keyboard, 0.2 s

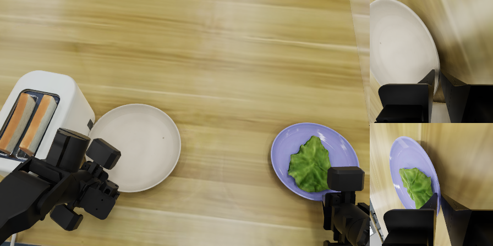R 304 690 159, -2 81 59, 2 59 -81, 4. L -185 696 201, 24 91 34, -52 41 -75, 6. Camera 728, 0 89 45, 100 0 0

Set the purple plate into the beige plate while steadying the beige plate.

R> a12 r25 w11 i2 x4 L> x6
